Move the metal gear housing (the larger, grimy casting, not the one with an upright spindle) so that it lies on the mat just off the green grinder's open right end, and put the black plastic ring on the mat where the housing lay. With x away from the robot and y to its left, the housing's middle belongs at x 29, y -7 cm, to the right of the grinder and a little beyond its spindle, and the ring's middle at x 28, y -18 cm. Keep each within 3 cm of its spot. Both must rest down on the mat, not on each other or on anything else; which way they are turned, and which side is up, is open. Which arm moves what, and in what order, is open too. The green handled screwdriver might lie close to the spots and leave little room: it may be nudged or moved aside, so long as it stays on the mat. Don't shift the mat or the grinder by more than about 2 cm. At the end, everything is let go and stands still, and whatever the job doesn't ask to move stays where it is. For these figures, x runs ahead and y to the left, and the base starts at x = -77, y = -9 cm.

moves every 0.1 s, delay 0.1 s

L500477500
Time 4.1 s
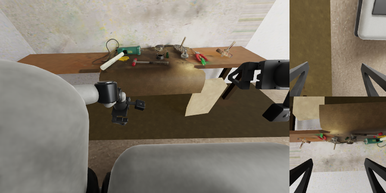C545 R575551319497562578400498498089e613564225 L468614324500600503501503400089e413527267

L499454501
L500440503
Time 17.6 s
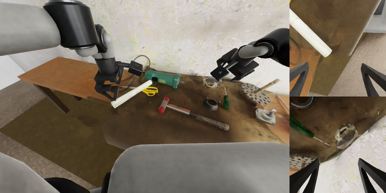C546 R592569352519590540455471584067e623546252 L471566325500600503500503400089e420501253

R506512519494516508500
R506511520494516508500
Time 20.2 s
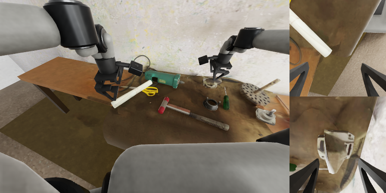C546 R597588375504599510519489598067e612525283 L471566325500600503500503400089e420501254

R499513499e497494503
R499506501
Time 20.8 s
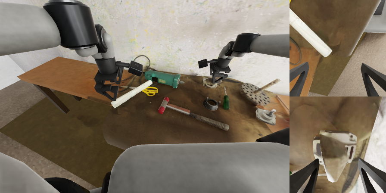C546 R599593375504599511521489597067e611524284 L471566325500600503500503400089e420501254

R497510499e496494504
R497505499
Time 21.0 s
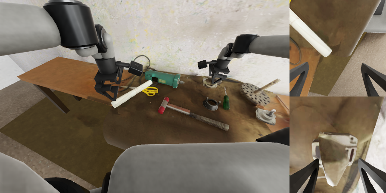C546 R599596375504599510521489597067e611524284 L471566325500600503500503400089e420501254

R496498501
R496498501
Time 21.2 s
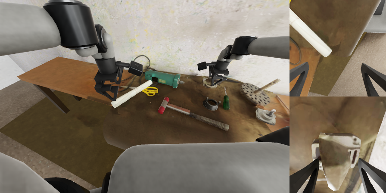C546 R599597375504599510521489597067e610523285 L471566325500600503500503400089e420501254

R496498500
R497498500
R497498500
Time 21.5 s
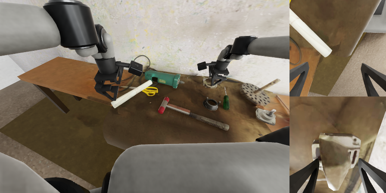C546 R598597375504599510521489597067e610523285 L471566325500600503500503400089e420501254

R498498501
hold
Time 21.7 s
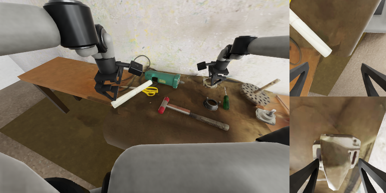C546 R598596375504599510520489597067e610523285 L471566325500600503500503400089e420501254

hold
hold
R500499500500500500460
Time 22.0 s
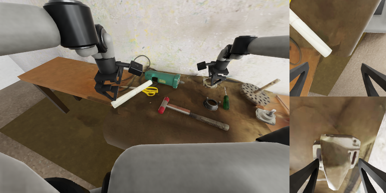C546 R598596375504599510520489597067e610523285 L471566325500600503500503400089e420501254

R500500500500500500460
R500500500500500500460
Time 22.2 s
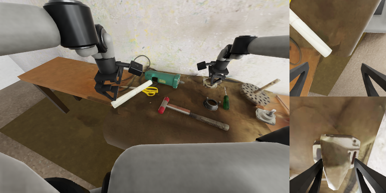C546 R598596375504599510520489597049e610523285 L471566325500600503500503400089e420501254

R500501500500500501460
R500500500500500500460
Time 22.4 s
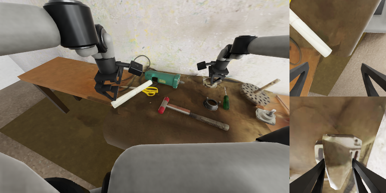C546 R598596375504599510520489597045e610523285 L471566325500600503500503400089e420501254

R501500500500501500460
R501483500
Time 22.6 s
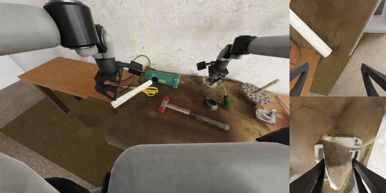C546 R597596375504599510519489597045e610523285 L471566325500600503500503400089e420501254

R500465500500503500490
R486456503500504500490
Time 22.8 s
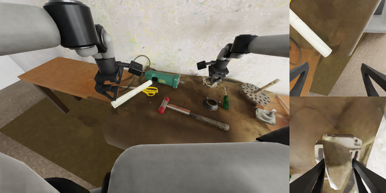C546 R597593375504599510520490597045e610521284 L471566325500600503500503400089e420501254

R473460506501504500490
R465479505500503499490
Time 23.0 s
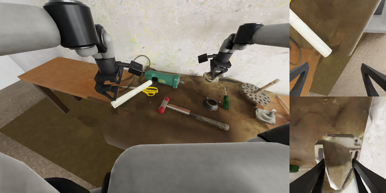C546 R594584375503599510523489597045e609518284 L471566325500600503500503400089e420501254

R465493504499503499490
R465500503499503500490
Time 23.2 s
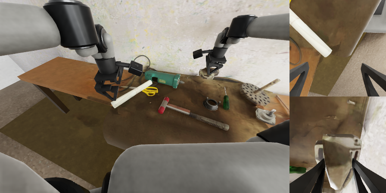C546 R586581376504599510525489596045e605515287 L471566325500600503500503400089e420501254

R481501503
R482503503500502499490
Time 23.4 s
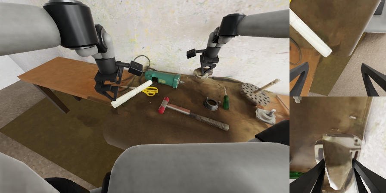C546 R579580376504599509526490596045e602514290 L471566325500600503500503400089e420501254

R478504504500503500490
R473504504500502499490
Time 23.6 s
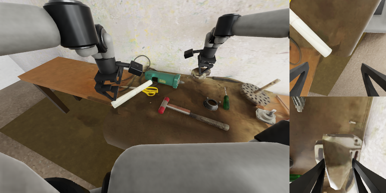C546 R575581377504599510528490596045e600514291 L471566325500600503500503400089e420501254

R480503504
R491508503
